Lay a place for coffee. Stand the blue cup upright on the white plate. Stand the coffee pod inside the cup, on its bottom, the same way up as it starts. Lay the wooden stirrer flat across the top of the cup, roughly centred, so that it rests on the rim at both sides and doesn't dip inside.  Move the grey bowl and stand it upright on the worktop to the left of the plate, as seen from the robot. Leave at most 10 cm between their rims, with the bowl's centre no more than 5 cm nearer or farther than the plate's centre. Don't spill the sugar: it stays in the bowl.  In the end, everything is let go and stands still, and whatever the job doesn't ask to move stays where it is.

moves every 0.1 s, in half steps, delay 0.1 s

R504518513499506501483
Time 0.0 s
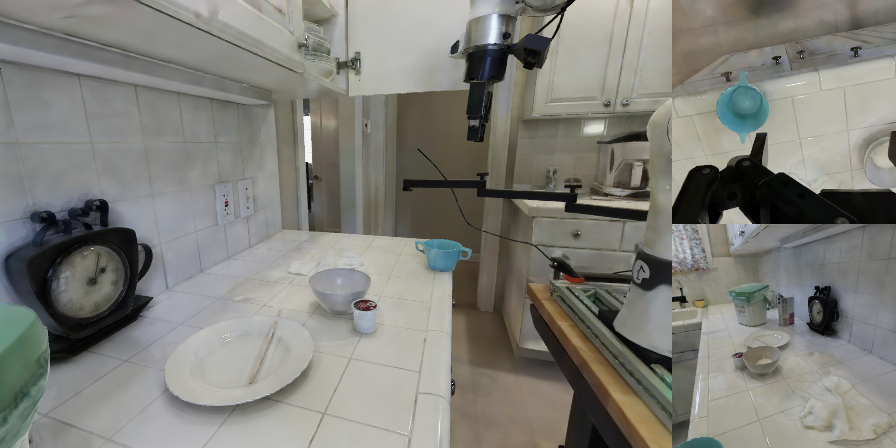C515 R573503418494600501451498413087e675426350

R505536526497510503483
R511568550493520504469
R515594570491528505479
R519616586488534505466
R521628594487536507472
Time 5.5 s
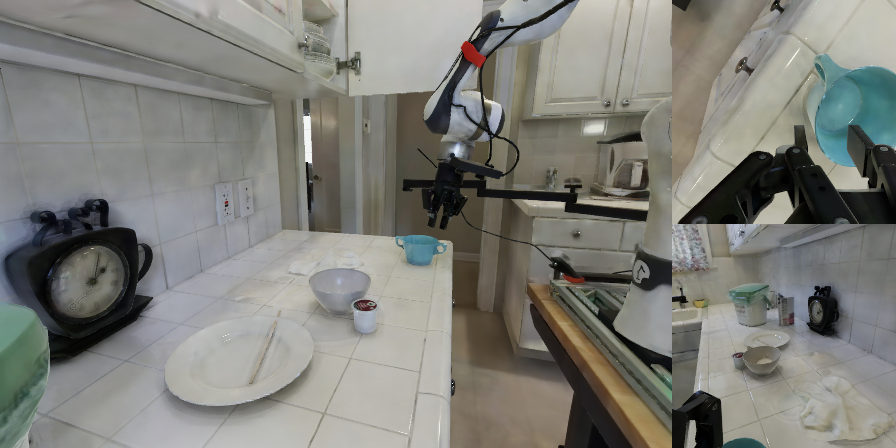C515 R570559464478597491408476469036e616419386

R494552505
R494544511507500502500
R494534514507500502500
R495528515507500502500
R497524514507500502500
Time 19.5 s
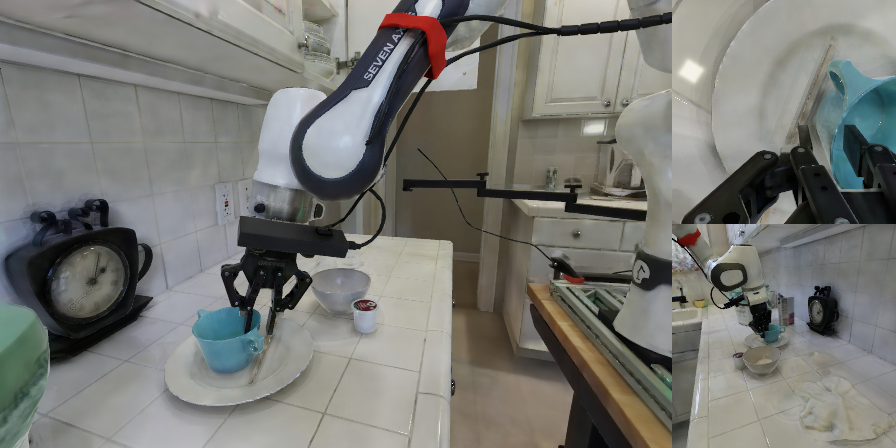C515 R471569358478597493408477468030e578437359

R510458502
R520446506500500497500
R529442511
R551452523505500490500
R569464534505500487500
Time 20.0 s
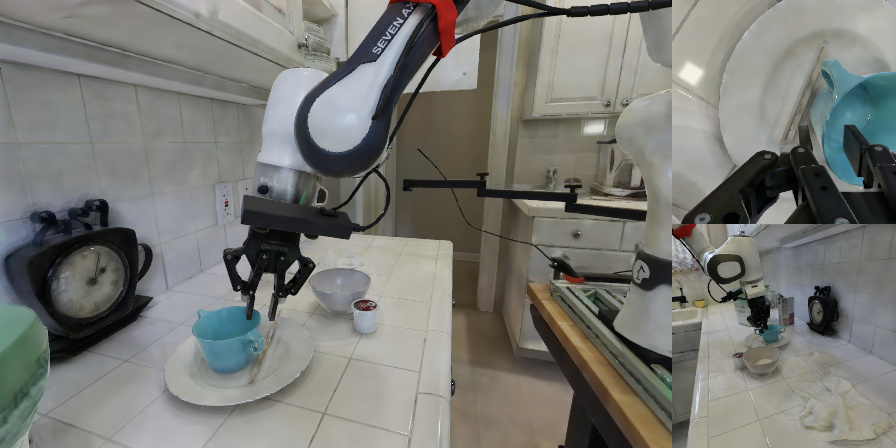C515 R472562359478597491408476469030e582433360

R600478550509502483515
R622488559511504479515
R642492566512504478526
R651492567511506476516
R645490563511506479529
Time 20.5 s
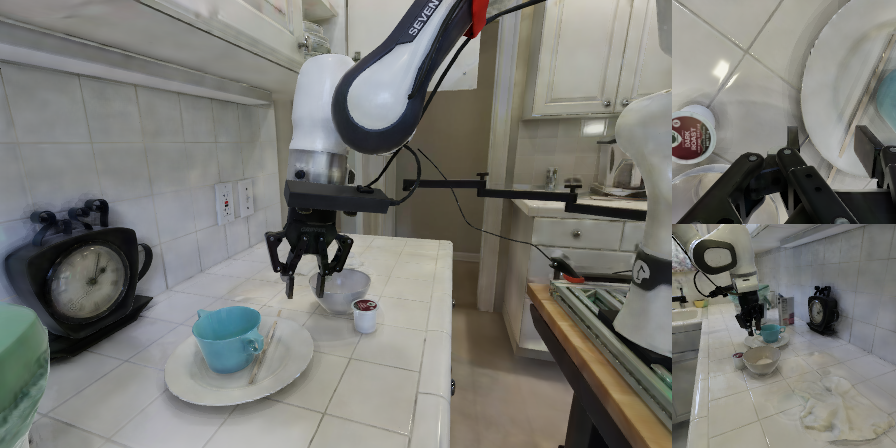C515 R491560368488599495406487468049e592426362

R633488557509506481522
R604488543508506485512
R579488533508504488500
R546490520507504493500
R522492515506504497500
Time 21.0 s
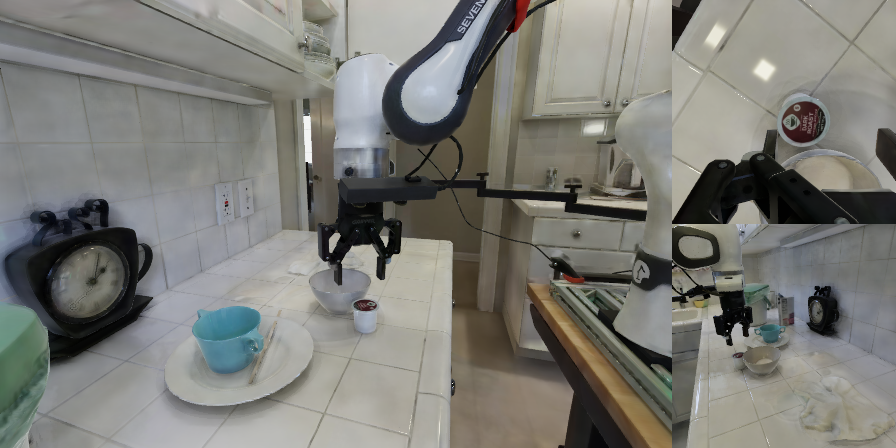C515 R512559377499600498405498469074e603420365

R507494510506504497500
R500496511504504499500
R497496511506504497500
R497496511506504497500
R497496508
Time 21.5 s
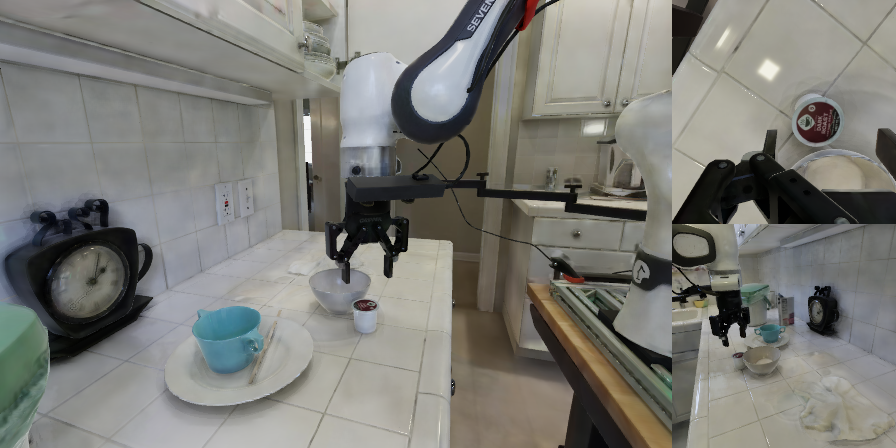C515 R514559377500600498405499470074e605419366

R494496505
R493496501
R493496501
R494498500
hold
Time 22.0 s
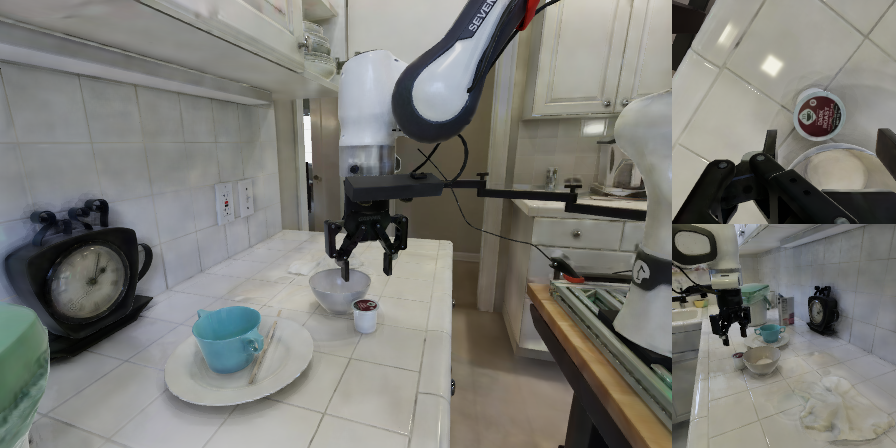C515 R514558378500600500404500471074e605419366

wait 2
R500504500
R499504501
R499504501
R499504501
R499504501
R499504501
R499528501
R497546500
R496558498
R490548498
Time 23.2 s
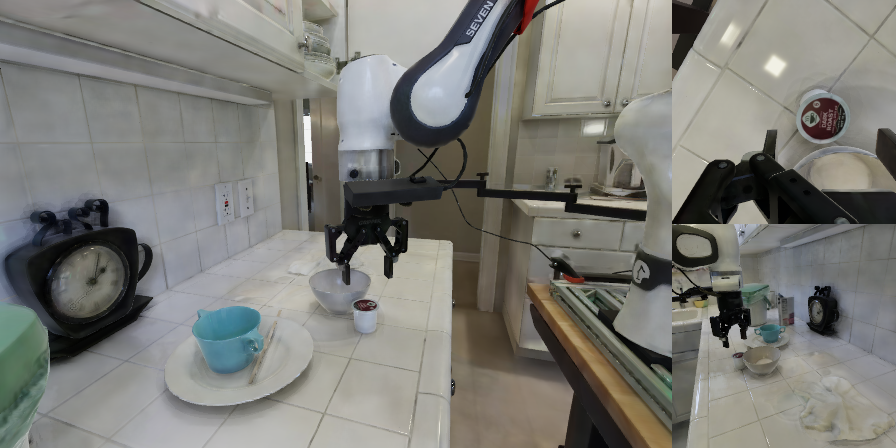C515 R515561378502600501404502471074e603420365

R490544495
R488538492497498506500
R486532491495498507500
R486528491495498507500
R488526492495498507500
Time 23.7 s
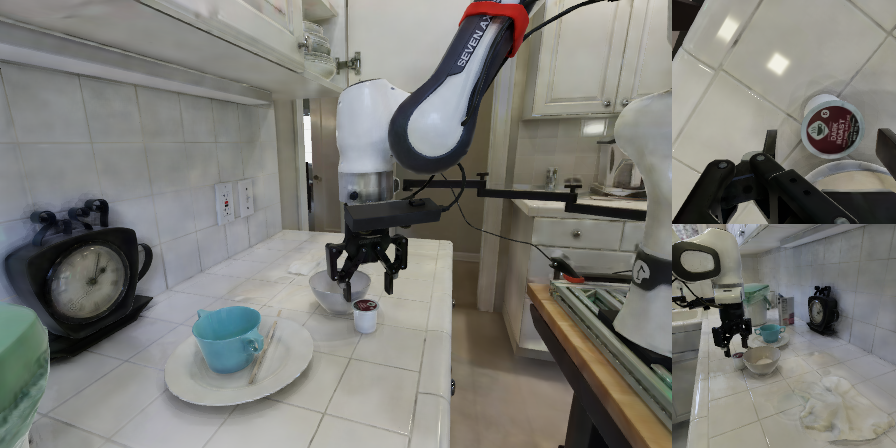C515 R515568379503600502404503471074e598423364

R489524494497500506500
R489524494497500506500
R490524495497500506500
R489518494497500506500
R489512494494498505500
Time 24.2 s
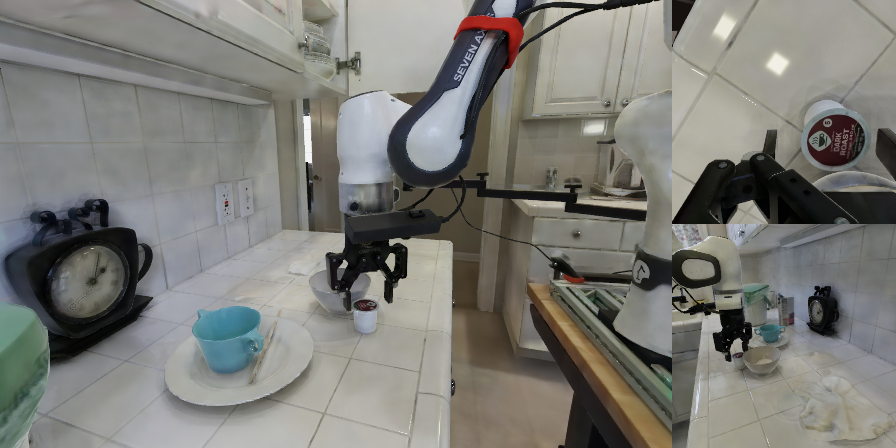C515 R515572379503600502404503471074e595424364

R489506494494498505500
R487504495495498507500
R489502497497500506500
R490502498497500506500
R493502498
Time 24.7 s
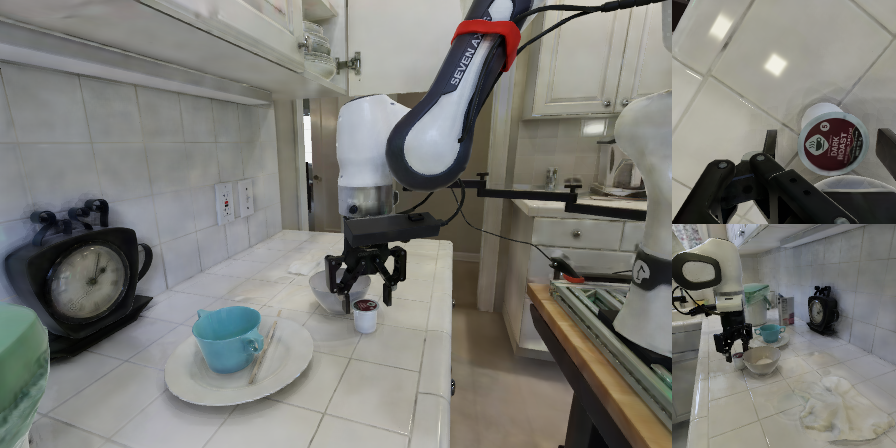C515 R514573378502600501404502471074e594425364

R497502500
hold
hold
hold
hold
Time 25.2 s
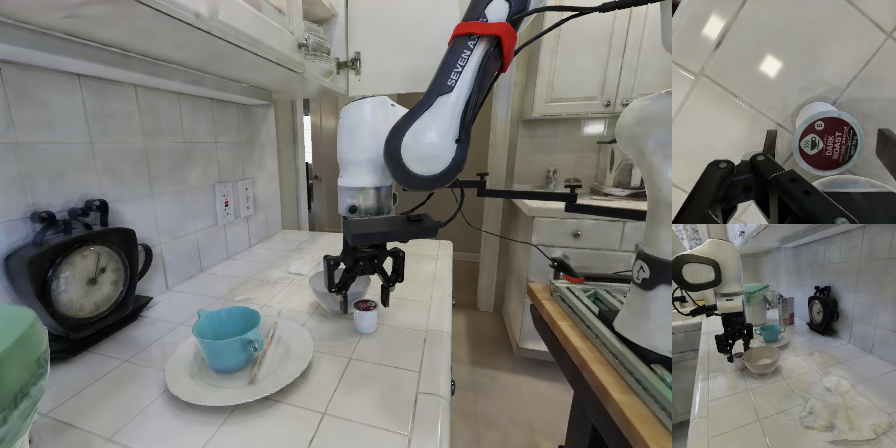C515 R513573378500600500404500471074e594425364

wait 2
R501500499500500500460
R501500499500500500460
R501500499500500500460
R501500499500500500460
R501500499500500500460
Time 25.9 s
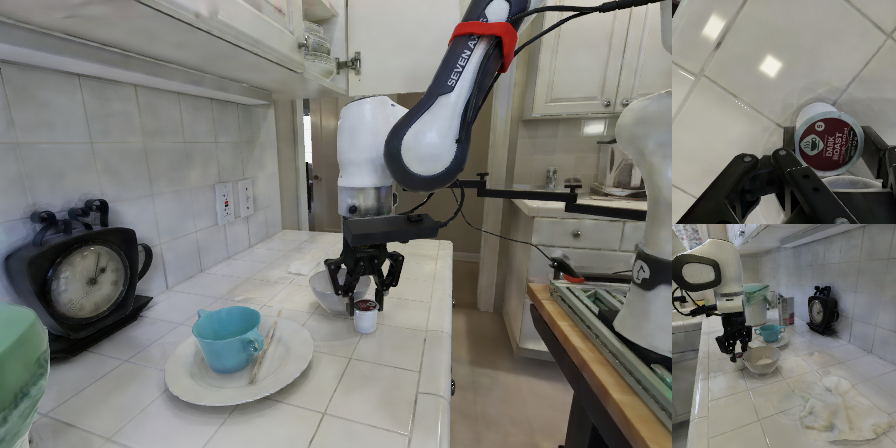C515 R513573378500600500404500471050e594425364

R501500499500500500460
R501500499500500500460
R501500499500500500460
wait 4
R501476499
R501454499
R496414493500504503490
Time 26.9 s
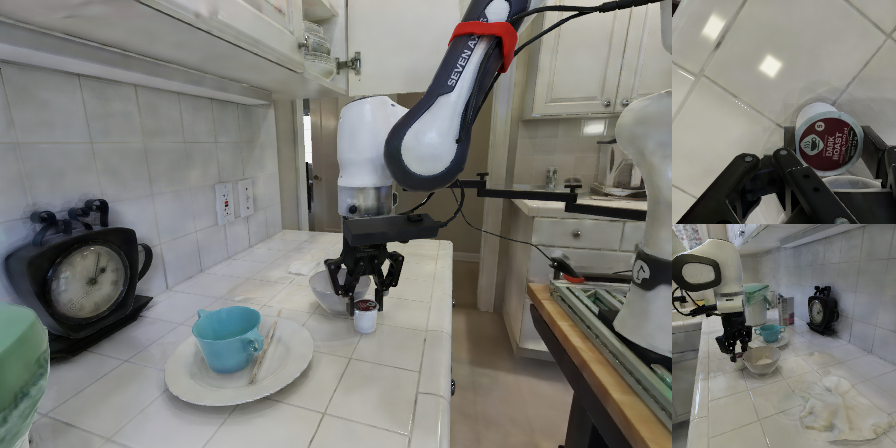C515 R513573378500600500404500471050e595425364

R493376487500508506490
R480368467501510507490
R468374448501512507490
R445410423504514507490
R422444406504516507490
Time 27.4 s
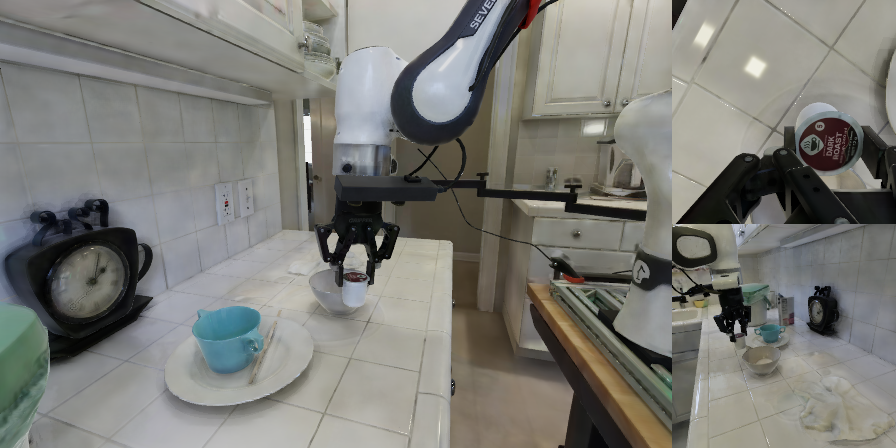C515 R508556372493600499404493474050e604420364

R389474412505518509490
R364494426507518507490
R339506455507518507490
R323512478508518509490
R323516497507518507490
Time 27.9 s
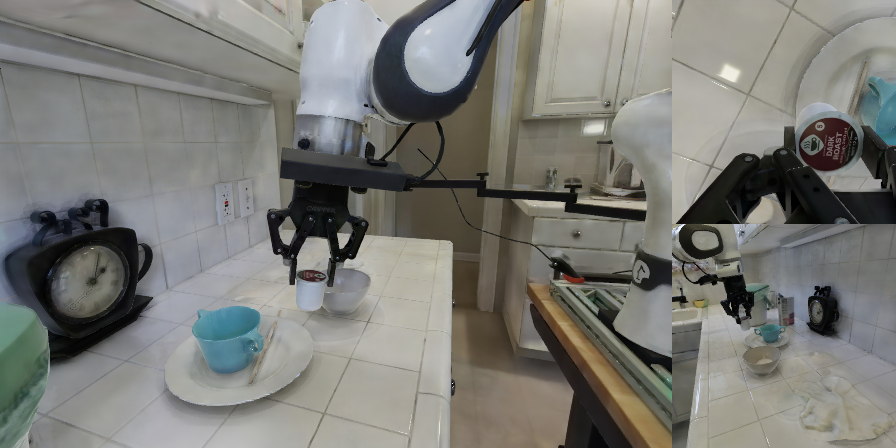C515 R489549355485599499403485483050e599423359

R328516505507518507490
R358514508507516505490
R388510511504512502490
R427504512504510499490
R456500514503508497490
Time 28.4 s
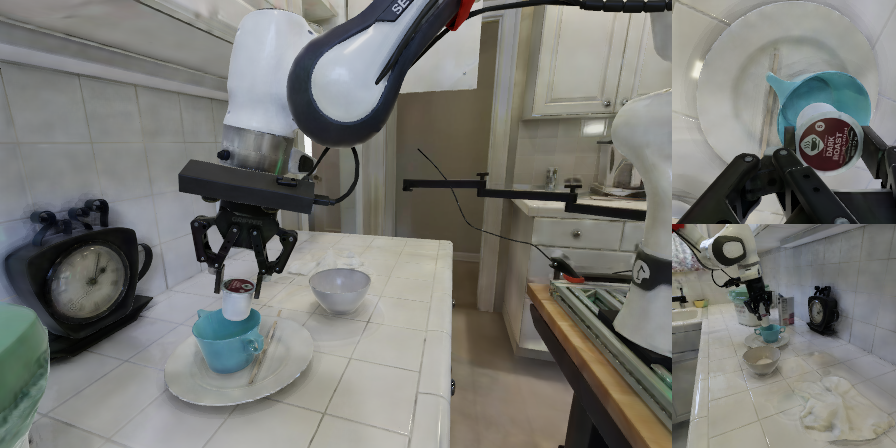C515 R465552353478598503403479490050e583433355

R474496513502506496490
R484494512502506496490
R488494511502504496490
R490494509502504496490
R491496508
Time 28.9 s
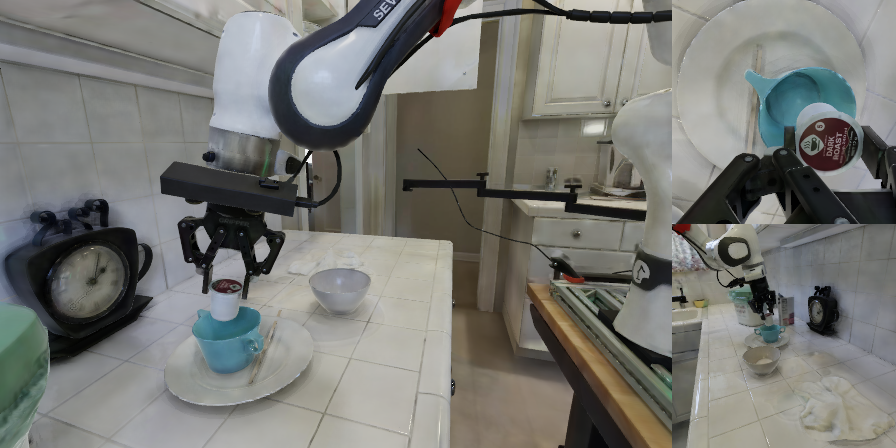C515 R461552354479598504403479491050e581435355

R493500507
R496502504
hold
hold
hold
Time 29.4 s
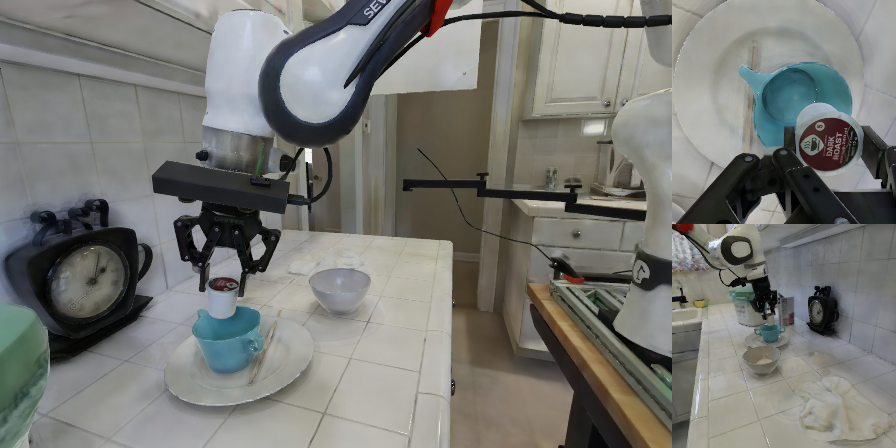C515 R460552355480598504402480493050e579436355

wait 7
R504518499498500489490
R506540497495500477490
R503558497493500469490
R493568495490500466490
R486560491490498474490
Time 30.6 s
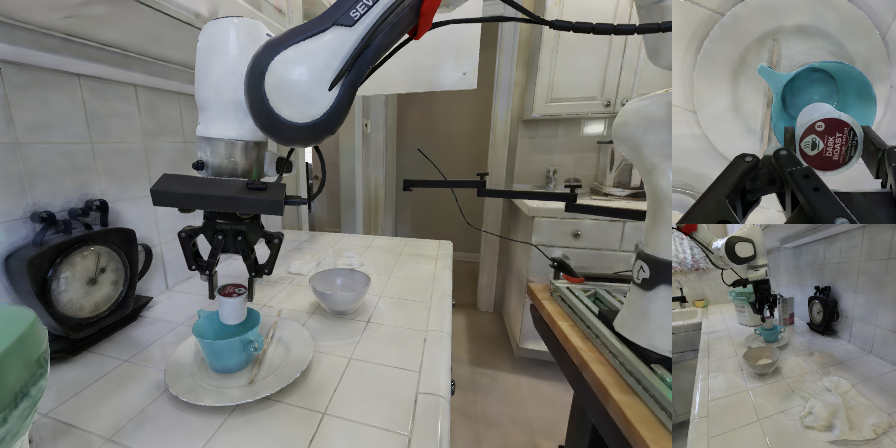C515 R463555356491600505401492494050e577439355

R481554488489498485490
R481548485492496494490
R485540484492496497490
R489534483493496498490
R491528484492496500490
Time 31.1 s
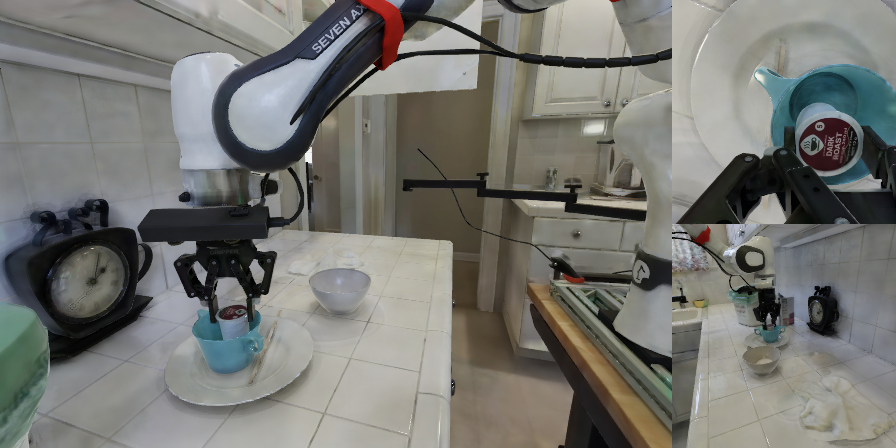C515 R463564356500600504400500494050e570446355

R489526485492498500490
R491526487490498501490
R489528488491498502490
R489524488491496502490
R488520487491496502490
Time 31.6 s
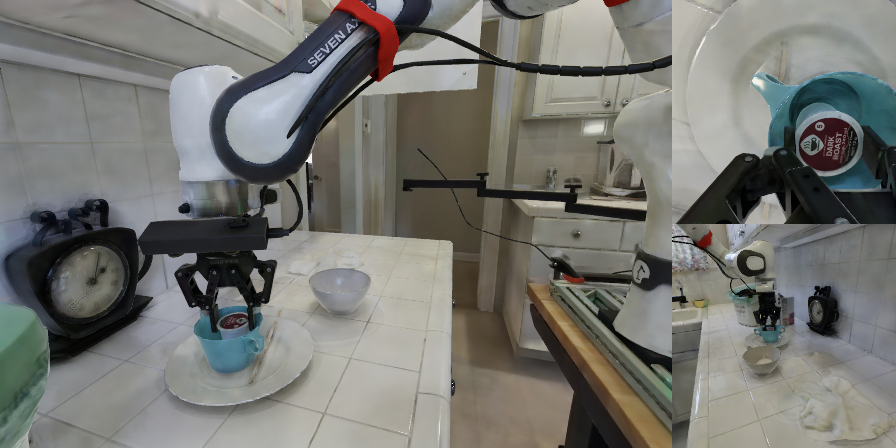C515 R463567356502600503400502495050e569448355

R488514487493496504490
R488512487493498504490
R488510487493498504490
R488510487493498504490
R488510490494498503490
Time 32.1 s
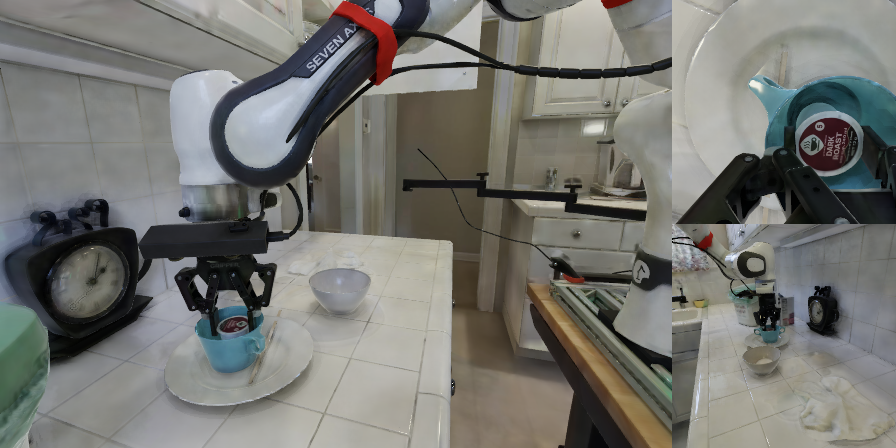C515 R463568355501600502400502494050e568449355

R490508495
R493504498
hold
hold
hold
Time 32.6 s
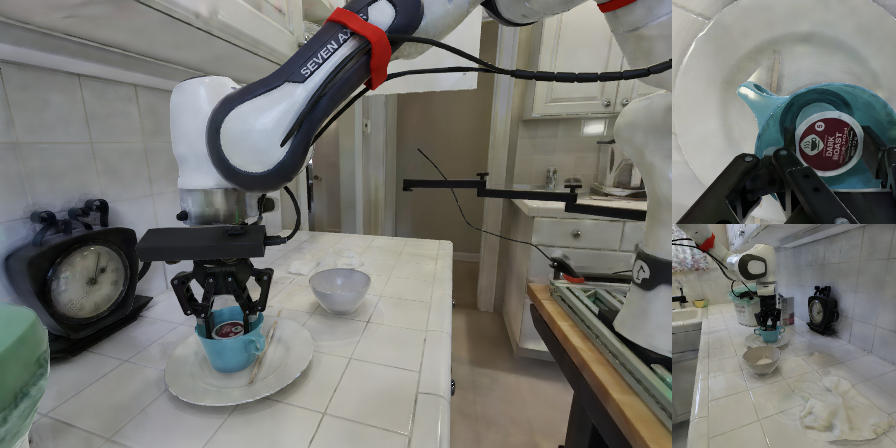C515 R461570355500600500400500493050e568450356

hold
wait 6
R503500500500500500514
R503500500500500500506
R503500500500500500506
hold
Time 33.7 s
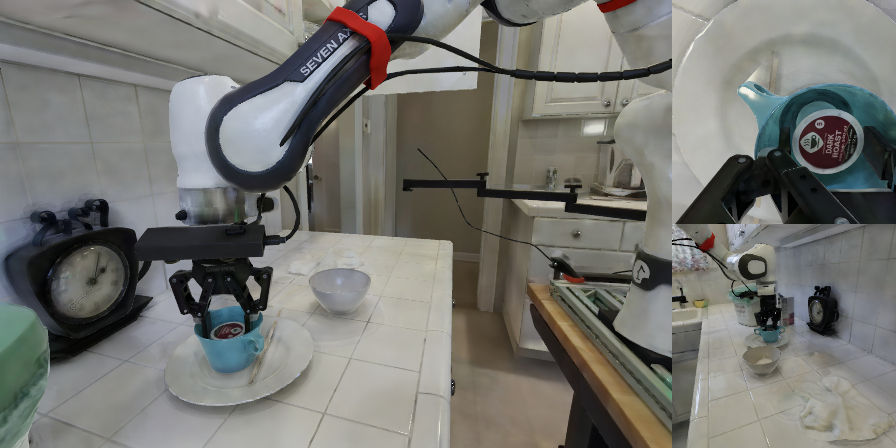C515 R461569355500600500400500493055e568450356

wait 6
R503478500
R503458500501500504500
R505442506504500513500
R509434513508502523500
R527446538509504519500
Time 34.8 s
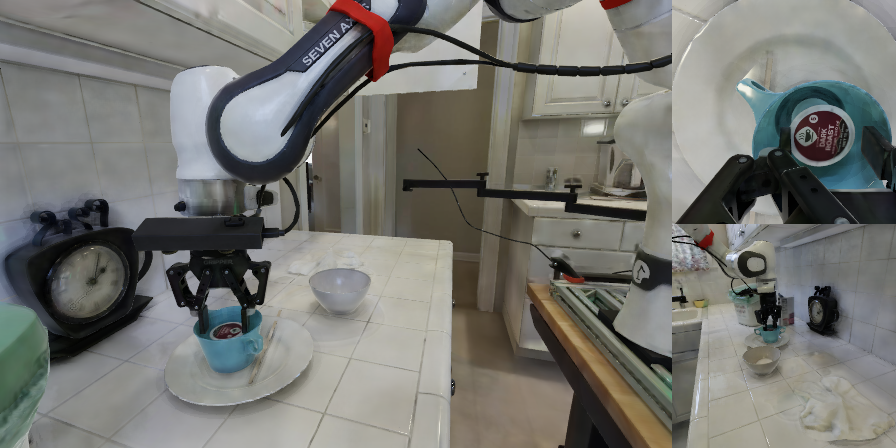C515 R459566355496600500400496493055e569448356

R544462560509508510500
R561482593509512495489
R567496618508514482489
R565502625508514482481
R563504622509514483489
